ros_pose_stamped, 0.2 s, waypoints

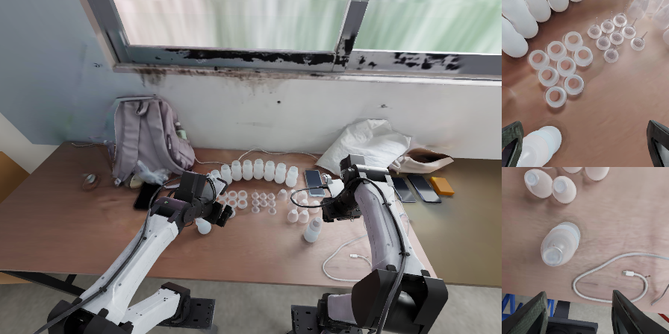R 260 -248 195, 14 3 -99, 20 -98 0, 53. L 282 135 186, 54 -29 -79, -45 -89 2, 97. Camera -87 -3 799, 67 4 -74, 6 -100 0
right_pose: {position: {x: 0.2599, y: -0.2480, z: 0.1953}, orientation: {x: -0.992, y: -0.102, z: -0.069, w: 0.006}}
right_gripper: {position: 0.0527}
left_pose: {position: {x: 0.2822, y: 0.1353, z: 0.1859}, orientation: {x: 0.920, y: -0.217, z: 0.315, w: 0.086}}
left_gripper: {position: 0.0975}

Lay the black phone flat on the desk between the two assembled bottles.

right_pose: {position: {x: 0.2596, y: -0.2470, z: 0.2020}, orientation: {x: -0.991, y: -0.098, z: -0.091, w: 0.012}}
right_gripper: {position: 0.0540}
left_pose: {position: {x: 0.2923, y: 0.1604, z: 0.2084}, orientation: {x: 0.925, y: -0.201, z: 0.315, w: 0.071}}
left_gripper: {position: 0.0978}
